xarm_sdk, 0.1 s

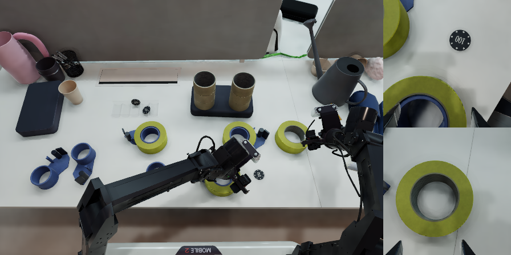R 377 -395 143, 57 11 -81, 19 -98 0, 49. L 268 -126 117, 27 -43 -86, -84 -54 0, 64. Camera -8 -1 849, 51 2 -86, 0 -100 -2
right.set_servo_cartesian([376.9, -395.2, 142.6, -180.0, -35.5, 11.0])
right.set_gripper_position(476)
left.set_servo_cartesian([267.7, -125.8, 117.1, 179.8, -30.9, -57.5])
left.set_gripper_position(617)

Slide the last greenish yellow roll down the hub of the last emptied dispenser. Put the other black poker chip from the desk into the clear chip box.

right.set_servo_cartesian([376.8, -400.1, 141.4, -179.2, -34.8, 10.3])
right.set_gripper_position(482)
left.set_servo_cartesian([263.5, -169.8, 112.4, 179.8, -30.8, -60.8])
left.set_gripper_position(610)
